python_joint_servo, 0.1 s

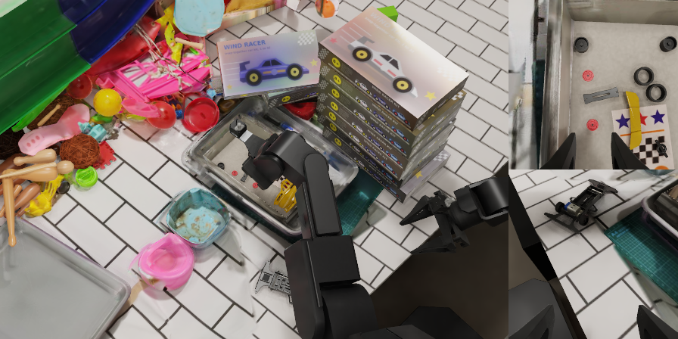R joints 6 36 27 -126 -33 19 46, 263 -78 108, 41 71 -57, 87 -50 0, 59. L joints 42 7 -34 62 11 42 -76, 589 32 81, 45 4 -89, 15 -99 3, 25. Camera 122 459 1151, 38 -34 -86, -67 -74 0
right.servo_j([0.097, 0.631, 0.470, -2.200, -0.578, 0.326, 0.811])
right.gripper.move(0.059)
left.servo_j([0.741, 0.114, -0.591, 1.076, 0.195, 0.732, -1.322])
left.gripper.move(0.025)

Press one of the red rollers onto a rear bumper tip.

right.gripper.move(0.060)
left.servo_j([0.758, 0.138, -0.600, 1.007, 0.215, 0.824, -1.298])
left.gripper.move(0.026)
